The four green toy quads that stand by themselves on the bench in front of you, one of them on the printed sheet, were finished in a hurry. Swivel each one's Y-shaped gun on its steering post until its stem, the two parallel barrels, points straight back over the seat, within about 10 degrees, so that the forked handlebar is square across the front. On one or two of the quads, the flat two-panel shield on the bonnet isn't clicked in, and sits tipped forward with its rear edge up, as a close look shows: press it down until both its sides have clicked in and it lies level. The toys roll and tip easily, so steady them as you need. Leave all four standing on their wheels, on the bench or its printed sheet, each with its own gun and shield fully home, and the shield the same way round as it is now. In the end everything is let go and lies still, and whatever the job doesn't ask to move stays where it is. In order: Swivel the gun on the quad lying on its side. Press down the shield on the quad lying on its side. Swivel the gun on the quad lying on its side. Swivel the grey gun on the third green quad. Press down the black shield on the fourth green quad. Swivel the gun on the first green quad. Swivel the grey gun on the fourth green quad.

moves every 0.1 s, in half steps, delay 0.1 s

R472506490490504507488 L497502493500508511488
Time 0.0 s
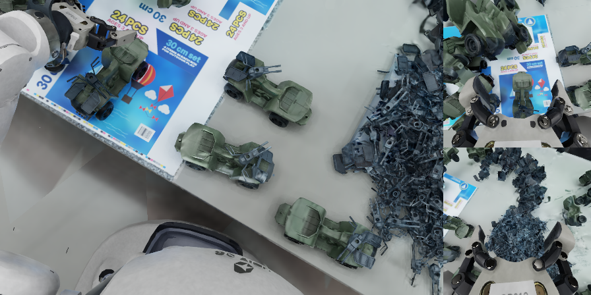C576 R631639321505558581600500495127e628653212 L465666349548560564581497441126e402669251

R443512483477510512488 L494504487501516523488
R445504489482506510492 L495502489502514521492e456450510
R448506490483506507486 L497502488502514519486e449440509
R442514481476510510487e527416486 L494510485500516526488
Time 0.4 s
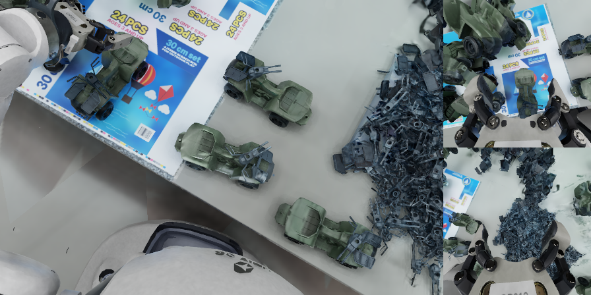C576 R621641318503569572599508488111e629648214 L464667347546566560574509434111e396663253

R450512485479508507491e520426491 L497508488501514522492
R456510484482510503486 L497506488500516520486e468448512
R442516481478512509487 L496506486499518522487e464434511
R447514484482510508492 L491508489500516520492
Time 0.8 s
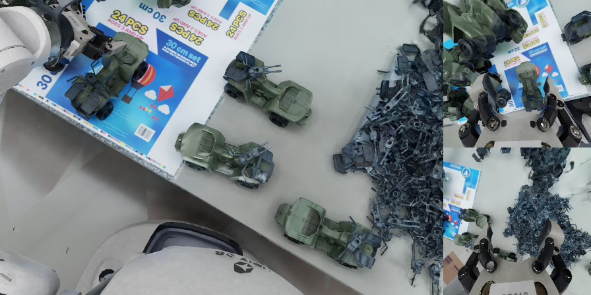C576 R608645314502580559597513479092e632634214 L463668344541573555564520425093e390653255

R452514484483512505486 L495506489499516518486
R439520480479512507487 L495506489500518520487e477440512
R443518483480510504492 L493506490500516520492e476434510
R445518484481512506500 L491510489498516520500
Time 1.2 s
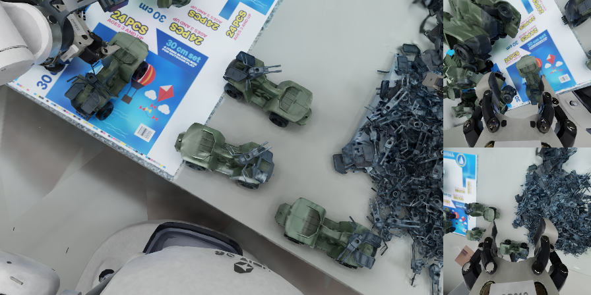C576 R597649311502588548594515468079e631623217 L462669342538578550551527419080e386643257

R443520483480510509500 L494510487498520520500
R465514489488508503500 L495504493498512512500
R471510493491512499500e459330470 L496504495499510509500e492458506
R457516486487520501500e427292473 L496506491499514513500e491444508
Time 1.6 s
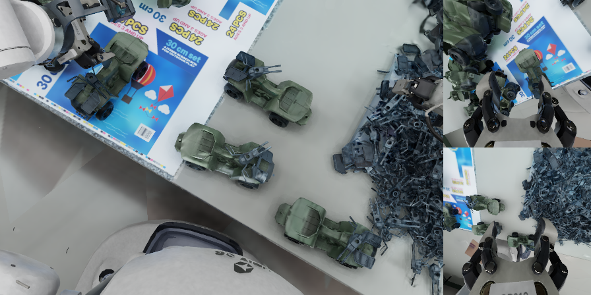C576 R586652309497592539592517465079e627610219 L462670340535582545540531414080e384635259

R453524477480528500500e405296486 L493510488497518519500
R460530472476536500500e394324498 L493508490497520519500
R460532472478540499500e388352507 L493506490497520519500
R456532473480538498500e388384518 L495506489496520517500
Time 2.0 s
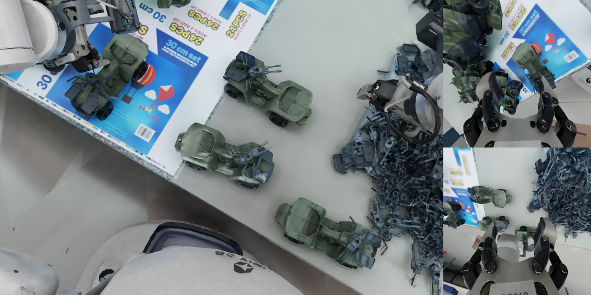C576 R573657305497596527587516453079e615587221 L460672337530587539523533408080e384628261

R453530477480532498500e397416525 L496504491497518514500
R450530480483524496500e412444529 L498506490497520514500e506494513
R450528485487518499500 L498508490497522514500e506492513
R447528484487516501500 L494506492496520515500
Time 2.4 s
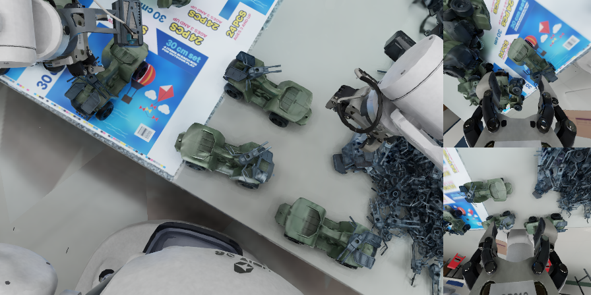C576 R562663300500599515576509436079e597573225 L460673335526591533505533406080e385628264

R444532485487516501500e427476527 L494506492496520515500
R443534483488516498500e414474524 L501506491497520512500e506494515
R448530485490516498500 L500508489497520512500e506486513
R448532485493516499500 L493508490495522513500
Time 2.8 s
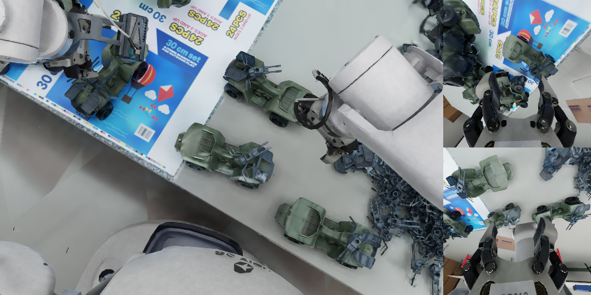C576 R549670296500600506568504427079e582569231 L459675333520594527487530405080e386628267

R444534487494518501500e403486513 L494508492495522513500
R446536486493516499500e397488509 L499508492494520511500
R456534489496516495500 L501508491494520511500e506488515
R459532491497514497500 L499506494495518509500e501458513
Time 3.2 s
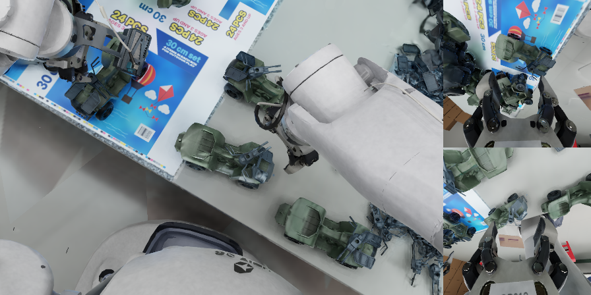C576 R537677293499600501558501418079e566568233 L458677331515597520470523407080e388626269

R466528491499510498500 L495504493495516509500
R472524495500508500500 L489504496497512508500
R482516495499506498500 L492502497498510505500
R493508499 L494506492498514512500
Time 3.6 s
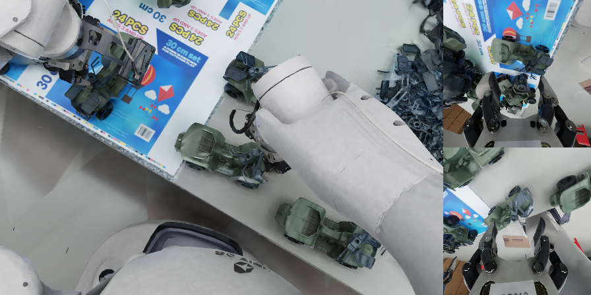C576 R531682291500600499552500415079e559569235 L458678329512598517462520410080e389616271

Re517504508 L488502497495518509500e528360503
Re525504509 L497500497493514503500e527374502
R496498500 L478500499491520508500e556324500
R496500500 L462502499489526516500e571320498
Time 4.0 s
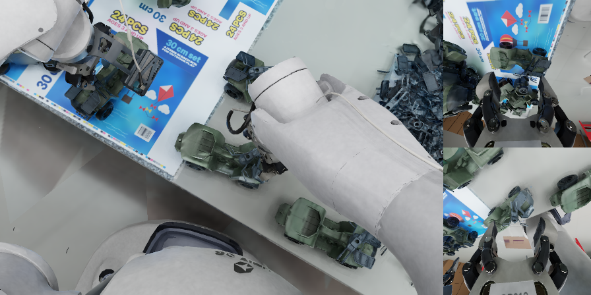C576 R531682291501600500552500415079e559569236 L463680327513598512452517414080e393602273

L449502498489528520500e578332495
L437500501492524521500e572364491
L447496503496512515500e552414489
Re515502504 L473500498496508511500
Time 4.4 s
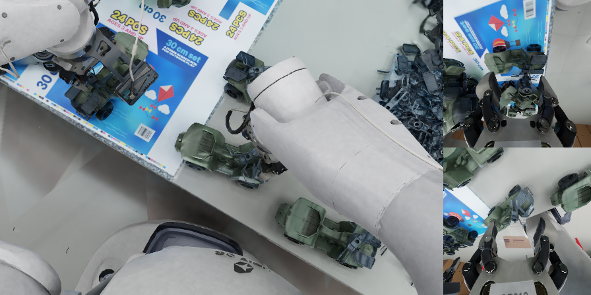C576 R531682291500600500552500415079e560570236 L457681326505600505437507422080e403582275

Re515502504 L491506495492514508500
L497510493492518508500
L496508495494516507500
L496504495495508504500e524482505
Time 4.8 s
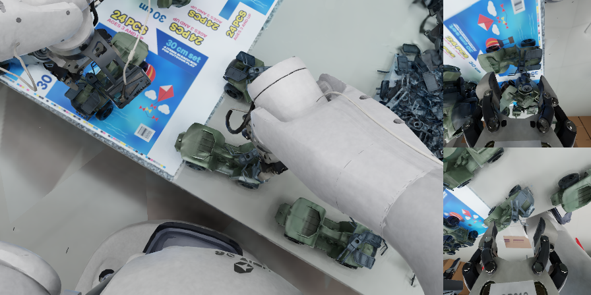C576 R530682291500600500552500415079e561570236 L456682325501600501429501430080e408578276

Le516486502
hold
hold
hold
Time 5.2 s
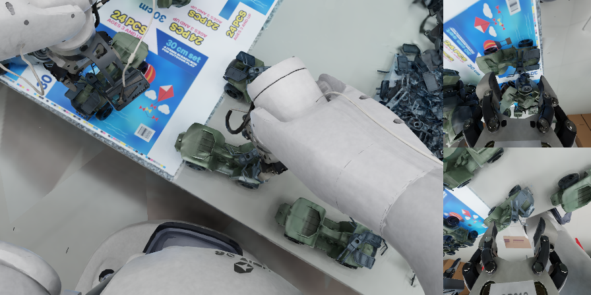C576 R531682291500600500552500415079e561570237 L455682325500600500428500430080e410576276

hold
R514508513498502501471
R529518527498504501472
R524532520500504500474
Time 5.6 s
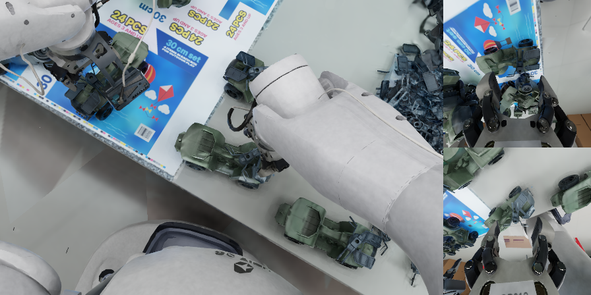C576 R533683294500600499551499414055e562571238 L455682325500600500428500430080e410576276

R507540506500502500488
R501534497500500500494
R503526497e513514516
R504514498500500500460e513510510
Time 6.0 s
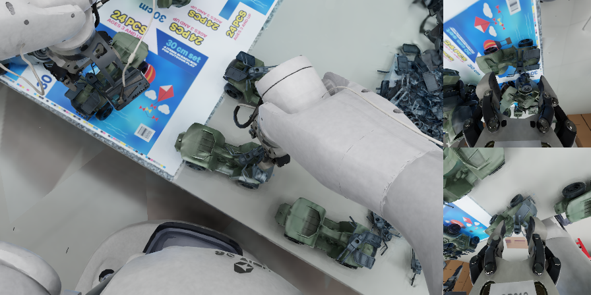C576 R534690295500600500550500413044e563574242 L455682325500600500428500430080e410576276

R497504499498498501460
R497500499500498500470
R500500500500500500487
R500500500500500500487
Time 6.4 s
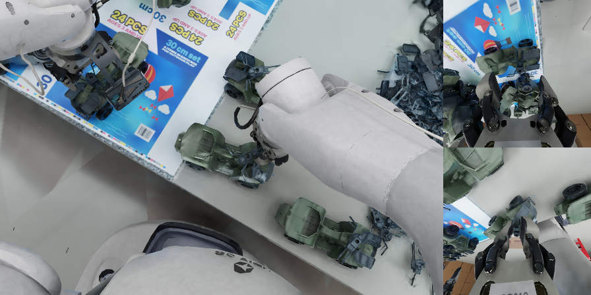C576 R534690294499600499550500414014e565575243 L455682325500600500428500430080e410576276

R500500500500500500487
R497502503500484500490
R495504509500468500490
R491504508500464500490
R490502507501464502490
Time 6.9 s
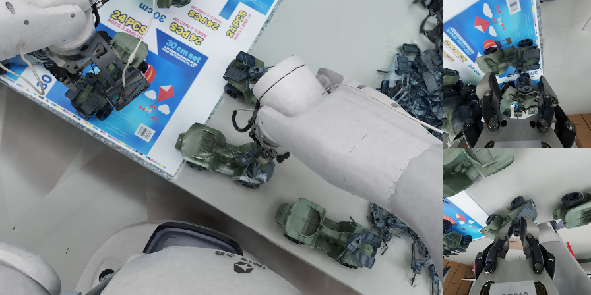C576 R533690296501600500566500425014e568577245 L455682325500600500428500430080e410576276

R489502505499464503490
R489502505498466501490e497508508
R487502506498464501490e482502503
R492502506500464500490
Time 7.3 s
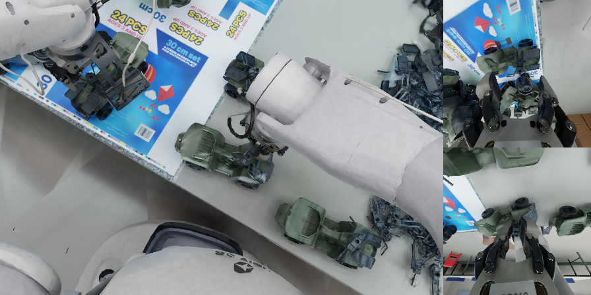C576 R531690297500600499584500445014e570580247 L455682325500600500428500430080e410576276

R493502505500466500490
R491502504500464500490
R488502503500462500490e486502502
R488502503500464500490e486502504
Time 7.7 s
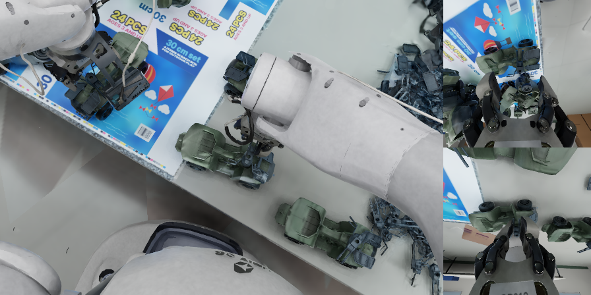C576 R529690298500600500595500470014e569580248 L455682325500600500428500430080e410576276

R490502502500464500490
R489502500500464500490
R489502500500464500490
R489502500500462500490e511512510
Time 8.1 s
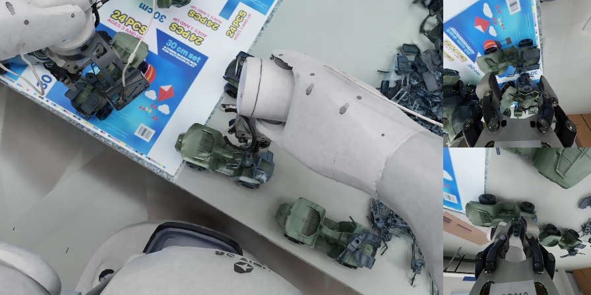C576 R527690299500600500600500496014e567581248 L455682325500600500428500430080e410576276

R493502499500478500490e515512509
R495502498
hold
hold
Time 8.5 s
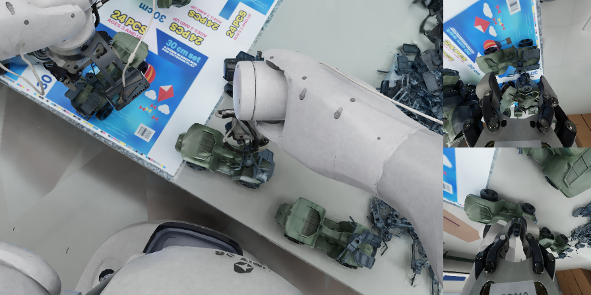C576 R526690299500600500600500505014e568582249 L455682325500600500428500430080e410576276

hold
R499502498500500500530
R499502498499500498530
R499500498499500498524
R500500500500500500507
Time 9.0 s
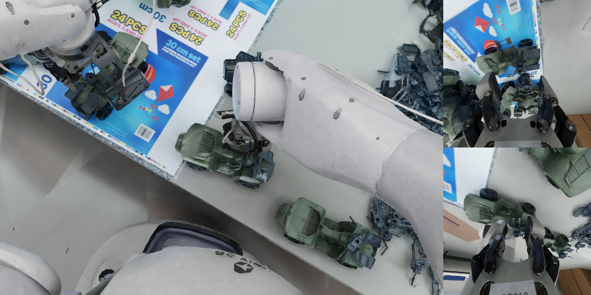C576 R526691298500600499600500505041e568582249 L455682325500600500428500430080e410576276

hold
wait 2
R500476500500500500508
R500452500500500500508
R505458496502484499513
